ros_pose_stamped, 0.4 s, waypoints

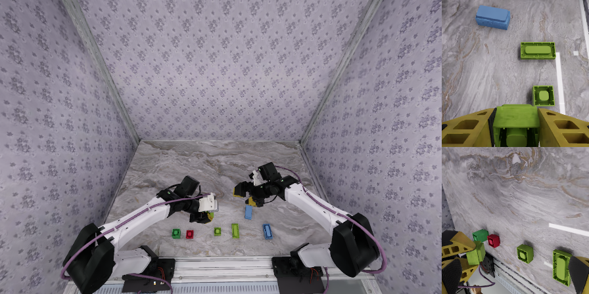R 244 -80 141, 8 70 -71, -7 -71 -70, 83. L 181 57 119, 0 -68 -74, -100 -1 0, 31. Camera -119 37 875, 68 -3 -73, -2 -100 3
right_pose: {position: {x: 0.2436, y: -0.0796, z: 0.1407}, orientation: {x: -0.924, y: 0.049, z: -0.025, w: 0.379}}
right_gripper: {position: 0.0834}
left_pose: {position: {x: 0.1813, y: 0.0575, z: 0.1194}, orientation: {x: 0.663, y: -0.656, z: 0.256, w: 0.256}}
left_gripper: {position: 0.0309}

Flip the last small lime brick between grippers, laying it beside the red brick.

right_pose: {position: {x: 0.2261, y: -0.1209, z: 0.0945}, orientation: {x: -0.983, y: 0.074, z: 0.019, w: 0.165}}
right_gripper: {position: 0.0841}
left_pose: {position: {x: 0.1472, y: 0.0799, z: 0.0918}, orientation: {x: 0.707, y: -0.688, z: 0.107, w: 0.120}}
left_gripper: {position: 0.0204}
